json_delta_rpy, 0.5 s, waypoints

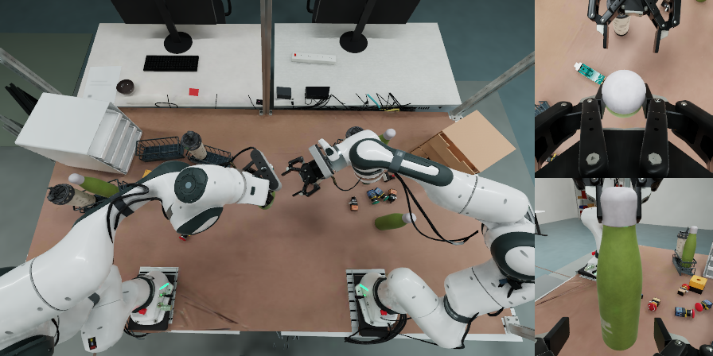R 406 -88 371, -41 85 -34, 90 43 -1, 88. L 374 -9 469, 23 -41 -88, -86 -51 1, 42. Camera 181 -8 1168, 30 -1 -95, 0 -100 1

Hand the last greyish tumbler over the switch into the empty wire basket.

{"right": {"position": {"x": 81.3, "y": -160.7, "z": -32.3}, "rotation": {"roll": 7.5, "pitch": 2.9, "yaw": -16.0}}, "left": {"position": {"x": 126.0, "y": 127.4, "z": 13.1}, "rotation": {"roll": 0.5, "pitch": -0.1, "yaw": 5.0}, "grip": 0.02}}
